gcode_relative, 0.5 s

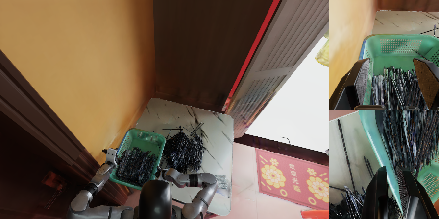R 226 22 139, 23 52 -82, 49 67 56, 10. L 331 234 248, 90 -25 -35, -26 -96 1, 49. Camera -56 -18 1102, 64 0 -77, 2 -100 1

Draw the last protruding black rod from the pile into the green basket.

T1 G91 G1 X-17.2 Y-42.0 Z-29.0 A-3.0 B-3.0 C1.5 S9.9
T2 G91 G1 X0.0 Y0.0 Z0.0 A0.0 B0.0 C0.0 S50.1
